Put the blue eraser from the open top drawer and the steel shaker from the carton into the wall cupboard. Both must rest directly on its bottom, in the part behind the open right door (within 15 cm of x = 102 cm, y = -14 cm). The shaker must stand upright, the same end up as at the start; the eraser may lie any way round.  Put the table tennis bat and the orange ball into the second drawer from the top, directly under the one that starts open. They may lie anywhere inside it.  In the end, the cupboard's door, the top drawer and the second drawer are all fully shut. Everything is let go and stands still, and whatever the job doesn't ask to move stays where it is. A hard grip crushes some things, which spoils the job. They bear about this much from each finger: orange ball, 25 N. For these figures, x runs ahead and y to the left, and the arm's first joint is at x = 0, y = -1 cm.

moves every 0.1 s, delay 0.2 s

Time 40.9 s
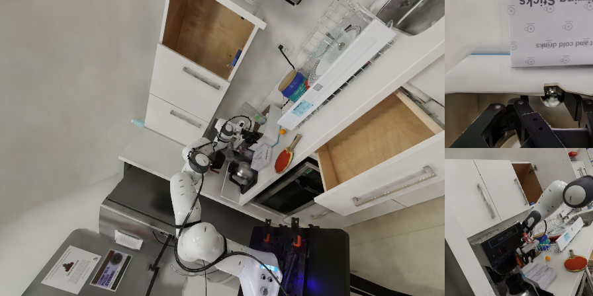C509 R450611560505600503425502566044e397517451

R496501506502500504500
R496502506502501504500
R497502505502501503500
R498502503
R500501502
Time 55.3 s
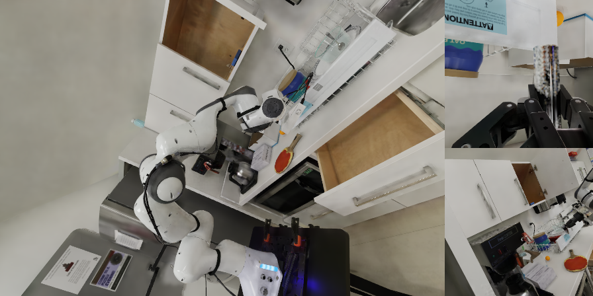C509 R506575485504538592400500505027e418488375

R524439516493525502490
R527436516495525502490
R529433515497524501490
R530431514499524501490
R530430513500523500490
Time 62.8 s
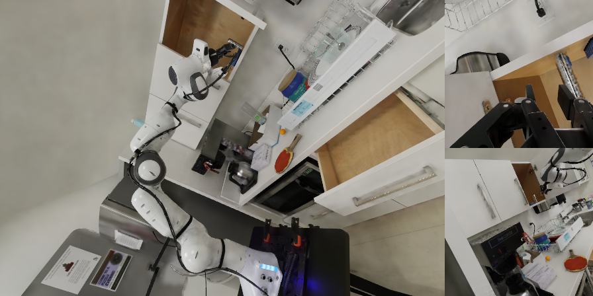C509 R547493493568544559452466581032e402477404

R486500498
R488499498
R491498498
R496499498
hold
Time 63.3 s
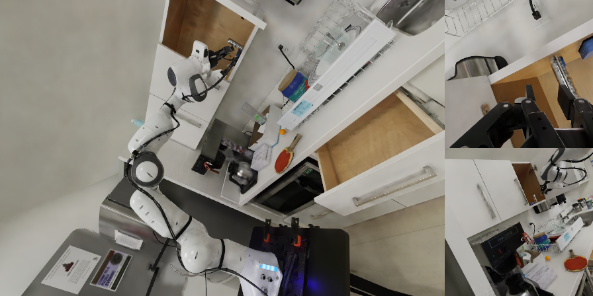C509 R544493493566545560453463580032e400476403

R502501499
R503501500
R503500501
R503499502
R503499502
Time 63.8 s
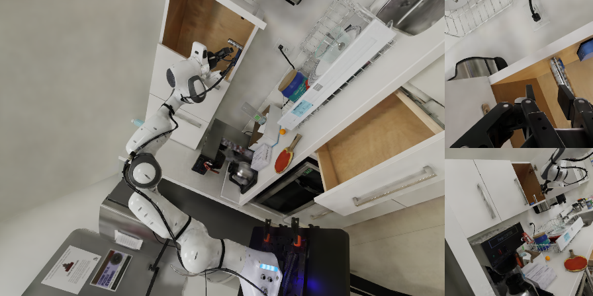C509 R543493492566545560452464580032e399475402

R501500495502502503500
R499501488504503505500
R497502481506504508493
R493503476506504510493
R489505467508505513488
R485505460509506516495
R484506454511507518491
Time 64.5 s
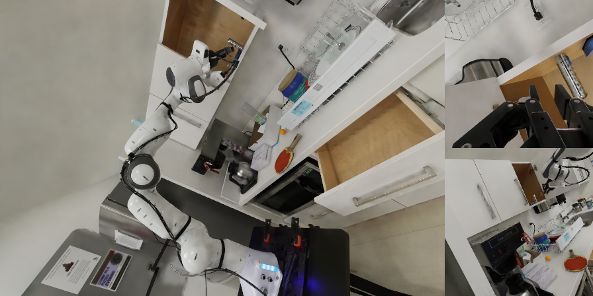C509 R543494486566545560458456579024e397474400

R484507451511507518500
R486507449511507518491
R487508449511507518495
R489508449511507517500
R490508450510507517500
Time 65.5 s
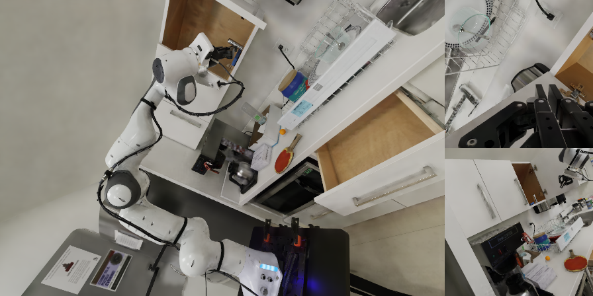C509 R540498450559551563491427568009e387468389

R498505452510507514500
R499505452510507514500
R499505453510507514500
R499505453510507514490
R500504453510507514496
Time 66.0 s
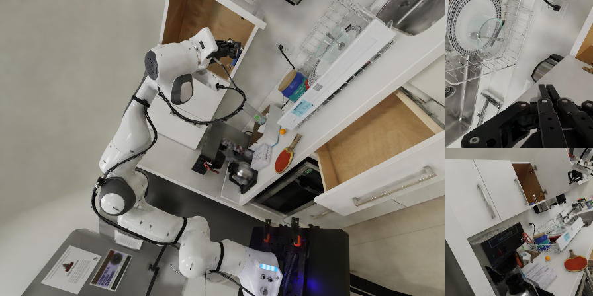C509 R541501431557552564506420560004e386467386

R502503454510507514496
R504502454510506514500
R511501457510506513500
R519501458509506512500
R531503464508505511500
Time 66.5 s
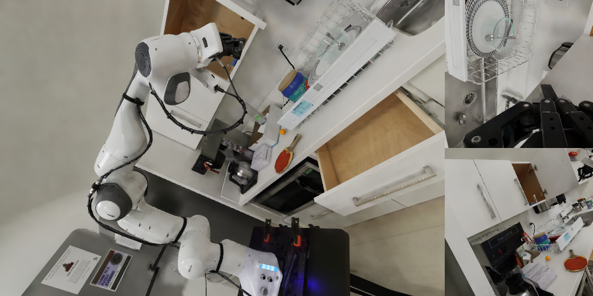C509 R540503413554553565521416550000e387468382

R540505469507504510500
R549505477505503508500
R555505482504502506500
R559505490502501505500
R560504496502501504500
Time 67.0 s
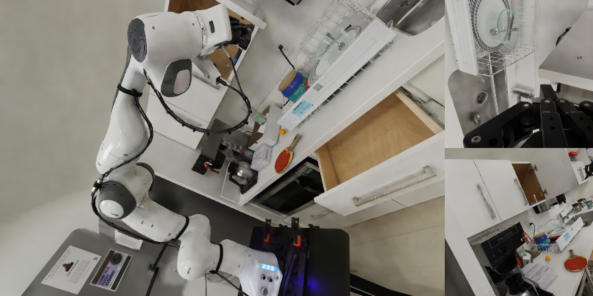C509 R550504401554553566530415543000e397472380

R556503510501500504500
R550503522501500503500
R537502535501500503500
R527502544500501503500
R508501543499501503500
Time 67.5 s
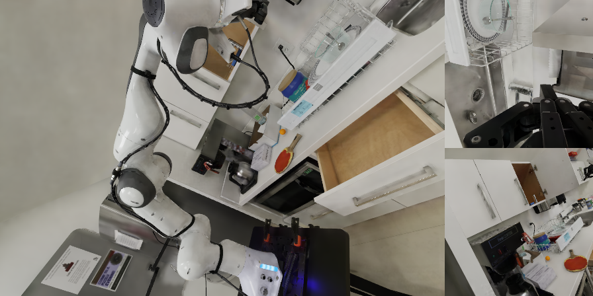C509 R566505404553551568530414542000e412481380

R494500536499502503500
R479500525498502503500
R466502517498503504500
R455502514498502504500
R447503515498502504500
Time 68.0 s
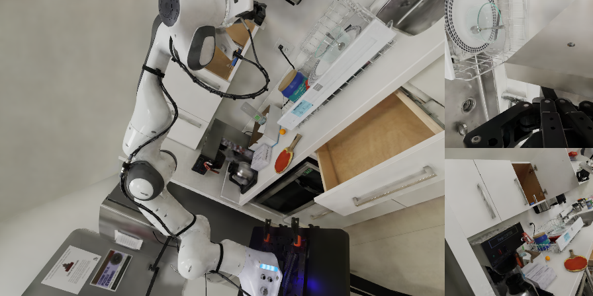C509 R567505418552550569529414541000e412482383

R443503518497501503500
R442505521497500502500
R442506522497500502500
R443507522497500502500
R446507523498500502500
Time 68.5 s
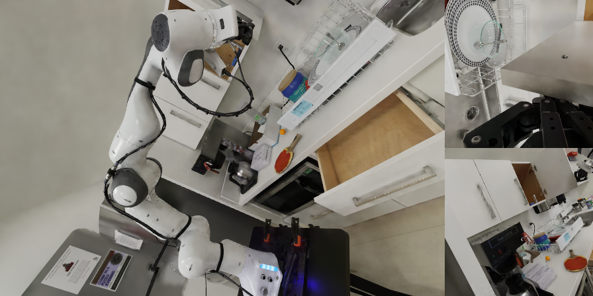C509 R551504425551551569530414541000e399473385

R448507524
R451506526
R453506528
R455505530
R457504531499501501500
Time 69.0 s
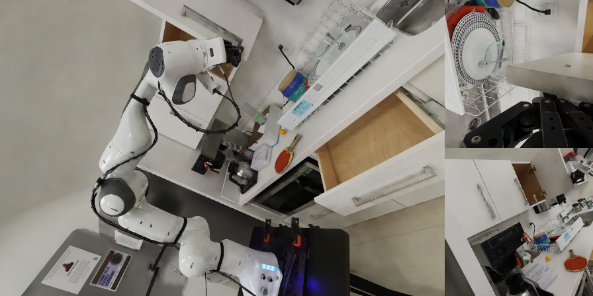C509 R535504436550552570530414542000e385467386

R460503533
R462502534500501502500
R465502535500501503500
R468501537500501503500
R471501538500502503500
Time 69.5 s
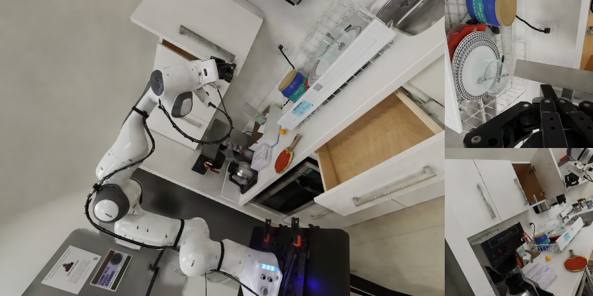C509 R522505451549552570528415544000e375465386

R474501539500502503500
R476501540500502503500
R479501541500502503500
R482501541500502503500
R485501542
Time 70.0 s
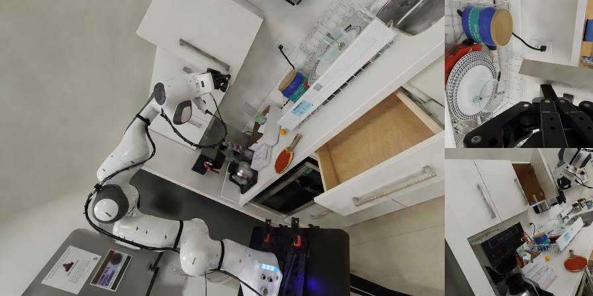C509 R513505467548552571528415544000e370464388

R488501543
R492501545499502502500
R497502547
R501501549500501502500
R506499551
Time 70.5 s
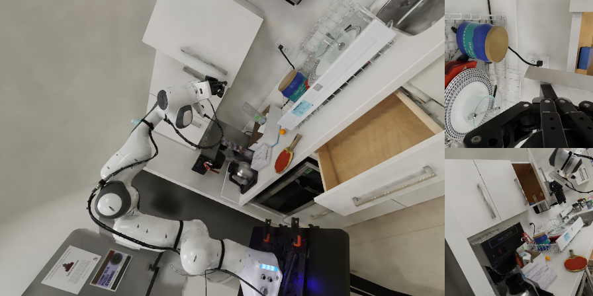C509 R506506483547553571528415545000e371465390

R510498552
R514497553
R516497555501501502500
R519497556
R521497556
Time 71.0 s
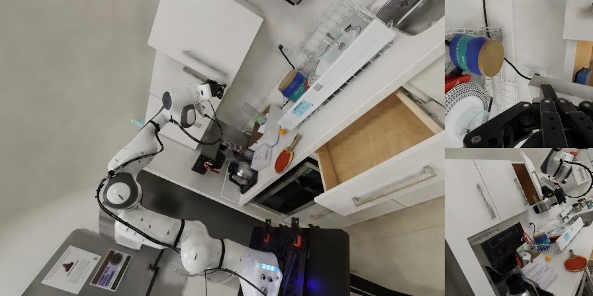C509 R504506500546554571527416546000e377466395

R523497553502501501500
R523497550
R521497537
R520496532
R519496529
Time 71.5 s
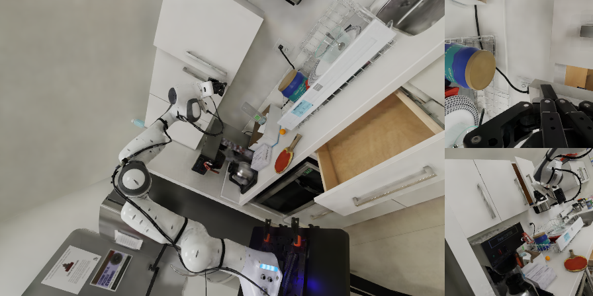C509 R508506517544554572527416547000e387470401

R516495524
R515496520
R514497517
R514497515
R513498514
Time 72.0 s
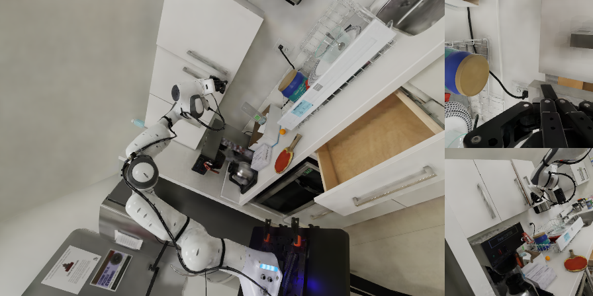C509 R511506523544553572527415546000e392473405

R513498514
R512499515
R512499515
R512499515
R512499515
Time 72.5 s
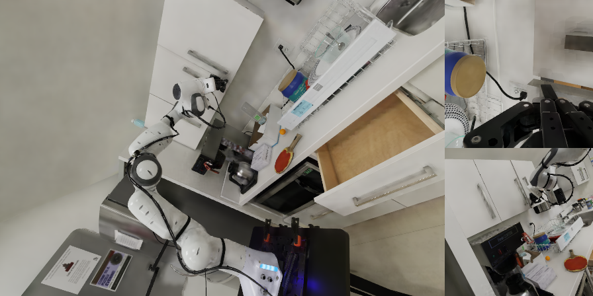C509 R512506526544553572527415546000e394474407

R512499515
R511499512
R510499510
R508499508
R507499507
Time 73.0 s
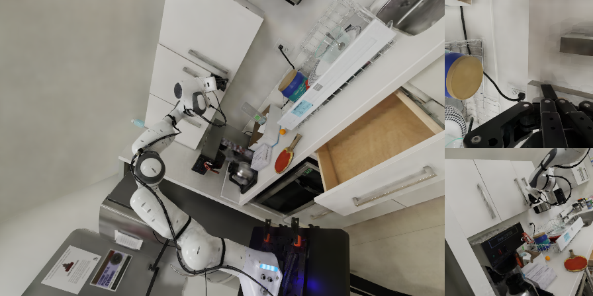C509 R514506528545553572527415545000e396476409

R506499506
R506499506
R506499506
R506499506
R506499506
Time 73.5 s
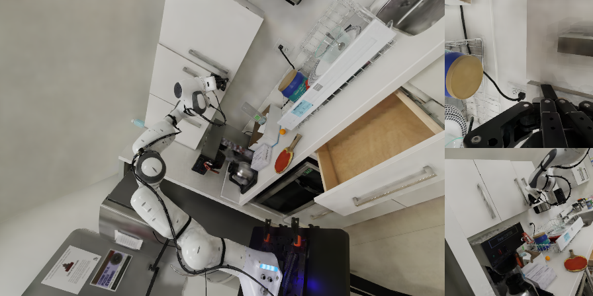C509 R514506529545553572528416546000e396476409

R506499506
R501503495
R496506485
R492512472
R486516460
R480518452
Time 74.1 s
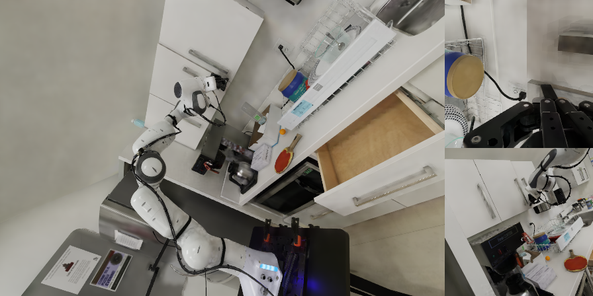C509 R515507527545553572529415545000e395475408

R478520447499499500500
R478523446
R479525446
R483529447497500500500
R486531449497500500500
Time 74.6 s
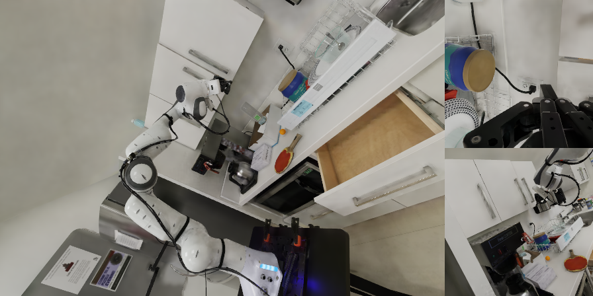C509 R512513513544552573529415544000e390471402

R488532451497499500500
R490533452497499501500
R490532452497498501500
R491531453498498501500
R491530453
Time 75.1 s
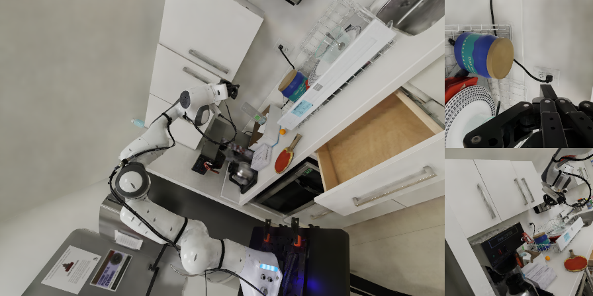C509 R512524497544555571529416546000e385469397

R492530453498499501500
R492530454
R492530455
R491529455499498501500
R492529455
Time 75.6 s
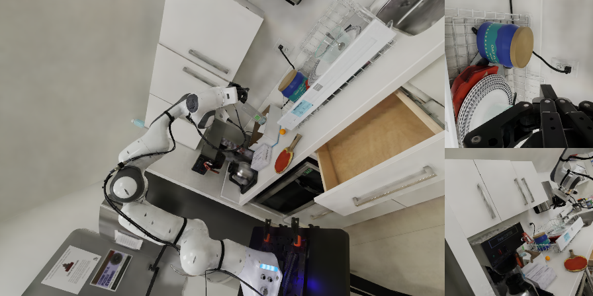C509 R513536482544557570530418548000e384468395

R492528455499498501500
R492528455
R492528457
R492528457499499500500
R493528457
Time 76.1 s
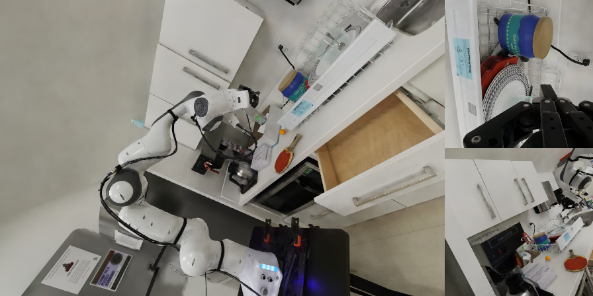C509 R514547467542559569531419550000e384467392

R493527458499499501500
R494528458
R495529458
R496530459500499500500
R497531460
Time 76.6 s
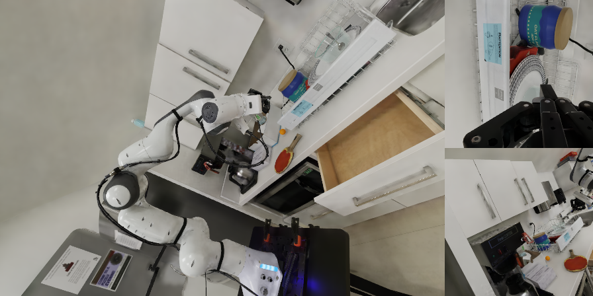C509 R515557452541561568531421552000e386468390

R498531460500498500500
R498531461
R499531461500499501500
R499531460
R499531462
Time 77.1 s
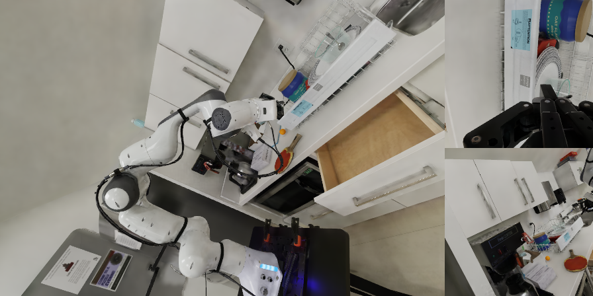C509 R515568437540562567531422554000e389469387

R499531461500499500500
R499531461
R500531462
R500531462500499500500
R501530462
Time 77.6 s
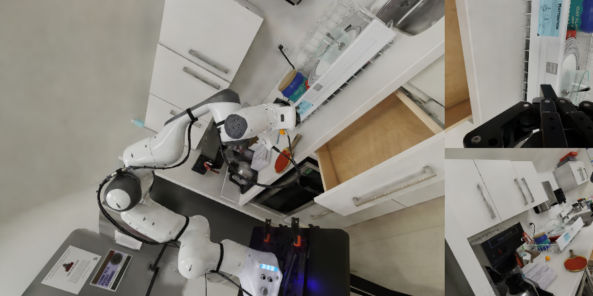C509 R516580422539564566532423555000e395471385

R503529462
R504529462500499500500
R505530461
R505530462500498500500
R505531462
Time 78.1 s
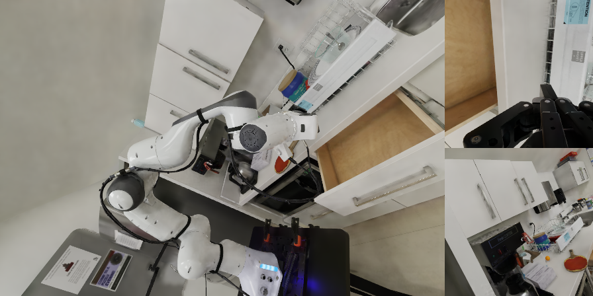C509 R517590407539565566533424556000e402474382

R505531461500497501500
R505531461
R505531461499498500500
R505531461
R505531462499498500500
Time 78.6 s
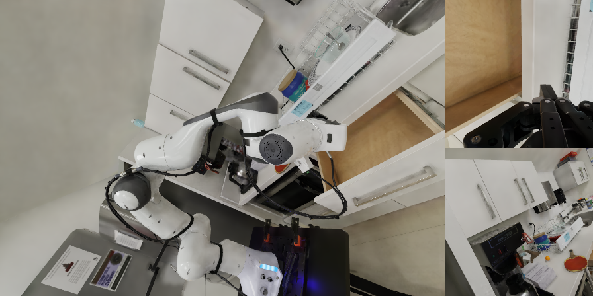C509 R518601393537566565533425557000e409480377

R505531462
R505531461
R505530461500498500500
R505531460
R505531461500497500500
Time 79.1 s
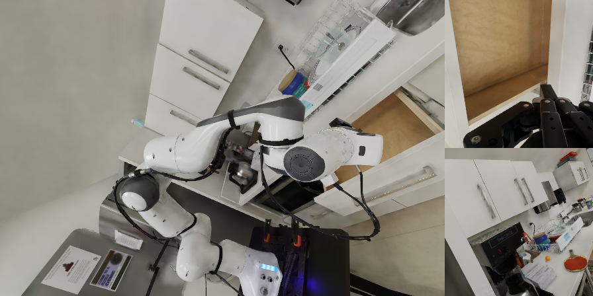C509 R519613378536568564534426559000e417487372

R506531461
R506533463500498500500
R507535464
R506536466500498500500
R506539469
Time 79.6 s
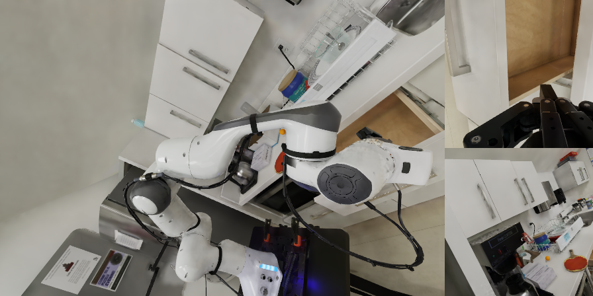C509 R520624364535569563534428560000e424496366

R507541472
R507542474500498500500
R507545480
R508547485
R508547489
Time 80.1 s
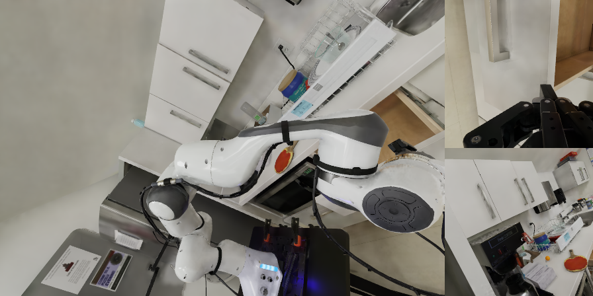C509 R522639354534570562535429561000e430508361

R509548493
R510549495
R511548497502499498500
R514547501502500497500
R516545506502501497500
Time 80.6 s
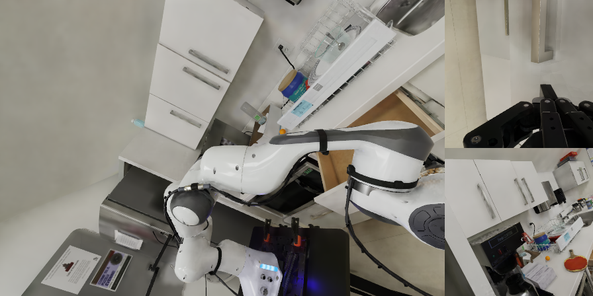C509 R522657352531571563535430562000e436523358

R519534512501501497500
R521524516501502497500
R521512513500502496500
R518505510500503497500
R515501507500503498500
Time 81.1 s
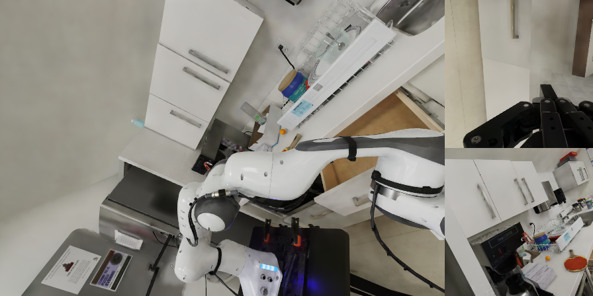C509 R526670357530570564533429562000e438534358

R513499506500503498500
R513499510501504499500
R515499516501504499500
R520499526501504499500
R524499535501504499500
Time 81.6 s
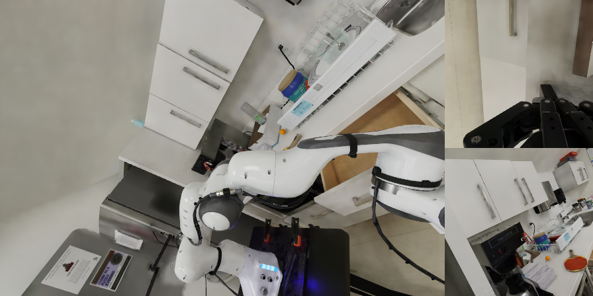C509 R528670359531571564532429563000e439536359

R529499544501503499500
R531499550501503499500
R532499551502503499500
R532499551502504499500
R531499550502504499500
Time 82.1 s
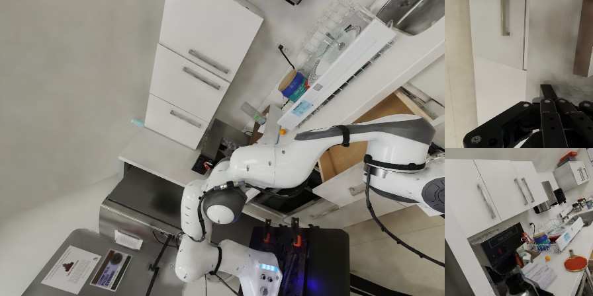C509 R535670372531571563531430564000e440538364

R530499548502504500500
R530499548502504500500
R530499549502504500500
R530499549502504499500
R531499549502503499500
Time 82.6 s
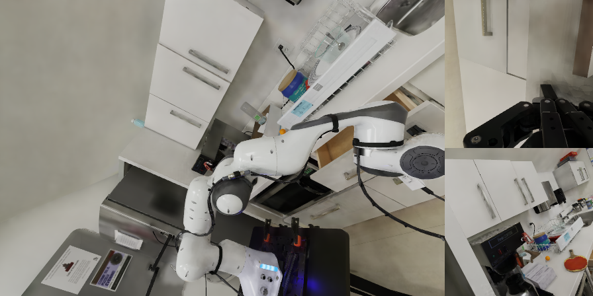C509 R543670388531571563532430564000e442542372

R531499550502503499500
R530499549503503500500
R530499548502503500500
R529499546502503500500
R523500534
